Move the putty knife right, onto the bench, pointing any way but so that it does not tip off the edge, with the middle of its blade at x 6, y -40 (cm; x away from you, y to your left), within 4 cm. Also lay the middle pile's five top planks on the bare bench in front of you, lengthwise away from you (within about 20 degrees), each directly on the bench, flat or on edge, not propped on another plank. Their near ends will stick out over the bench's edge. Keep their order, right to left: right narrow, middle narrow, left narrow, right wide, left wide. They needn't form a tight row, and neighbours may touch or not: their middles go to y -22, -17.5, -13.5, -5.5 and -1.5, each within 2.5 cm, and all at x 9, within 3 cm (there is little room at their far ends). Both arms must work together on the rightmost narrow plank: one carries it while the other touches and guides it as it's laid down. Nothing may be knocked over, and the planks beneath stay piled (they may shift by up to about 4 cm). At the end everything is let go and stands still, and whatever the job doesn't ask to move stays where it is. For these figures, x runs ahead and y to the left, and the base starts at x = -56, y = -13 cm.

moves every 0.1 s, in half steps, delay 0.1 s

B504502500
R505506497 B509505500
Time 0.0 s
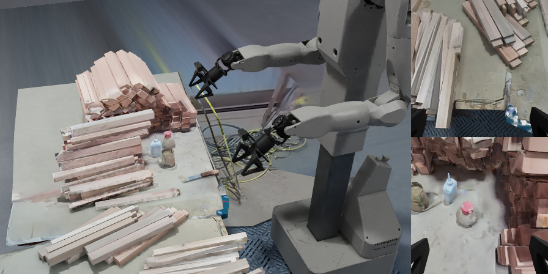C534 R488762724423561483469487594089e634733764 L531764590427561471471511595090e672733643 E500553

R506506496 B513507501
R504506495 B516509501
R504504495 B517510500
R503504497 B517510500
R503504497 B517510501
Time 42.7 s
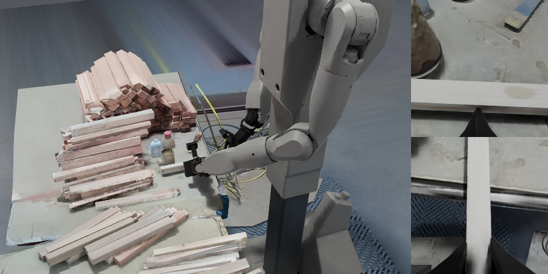C534 R524822684441578481467498594018e586700762 L486822667470558576593500537000e585731588 E500553

R502506488 L497500509e485496495
R503504486 L497502503
R503502484 L495500502
R506502487 L498496506
R506502489 L499496508
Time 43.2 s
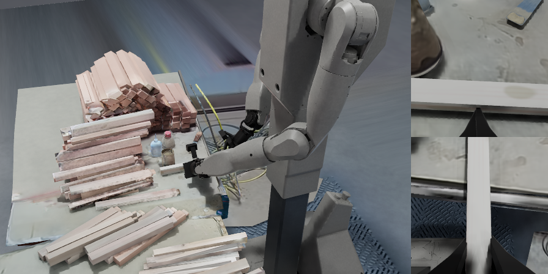C534 R523824684440578481467498594018e586701761 L485824667470558575593500537000e583730588 E500553

R506500489 L499496508
R506500489 L499494508
R506500489 L499494508
R506500489 L500496506
R505500491 L500498506
R505500491 L500498506
R505500491 L501496504
R505500491 L501498504
R505500493 L506494489
R503500492 L510492472
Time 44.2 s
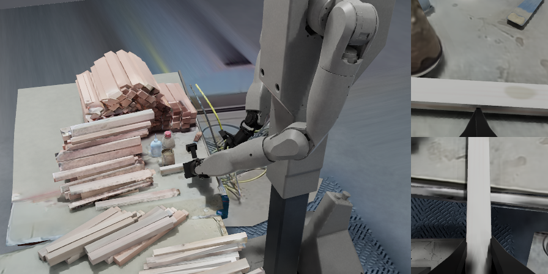C534 R523823683440578480467498594018e586701761 L485824667470558575593500537000e584731587 E500553

R505500493 L510490465
R504502501 L510492465
R499502510503502499525 L507476456
R495500513504502501525 L505460443
R493500514504504501520 L504456427498496499540
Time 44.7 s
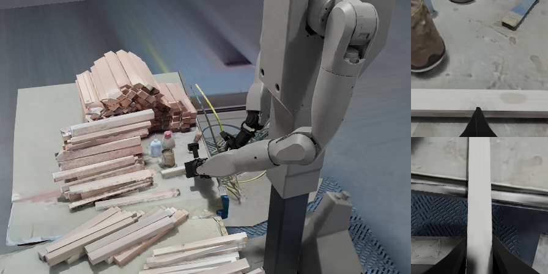C534 R525823680442578477464501593031e587702760 L487817663470556577593500536000e588731581 E500553

R493502514 L508470410494494498540
R497502509 L514474410494492498540
R495500507 L513488437497494497540
R498484506 L512486441499492497540
R499468504 L510482429497490497534
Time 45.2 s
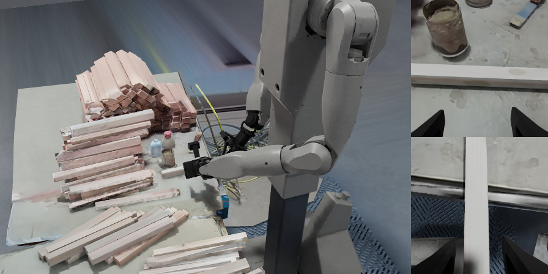C534 R524823681441578478465500594041e587701761 L488808648467557575592500540065e597732568 E500553

R499458504 L510470423498486499517
R507474509 L508490427496490499506
R507468505501502496540 L512494428496488499500
R504454499501502496540 L512486424496486499500
R501440492499500497535 L512476417498484499500
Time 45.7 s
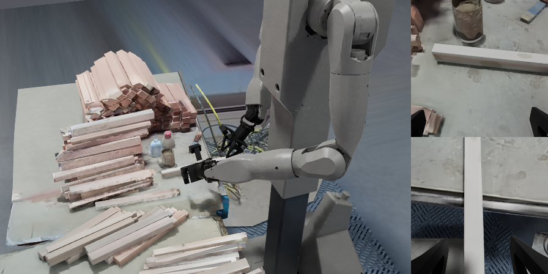C534 R523814681441578479466499594065e586697765 L489801635461556573588500548090e605731561 E500553

R501458498501500498515 L511490432496488499500
R499466491501500498506 L510492427495488496500
R497462478 L511482425497486497500
R493454466e513500498 L511474419498484499500
R494466475e517502495 L511488432496488499500
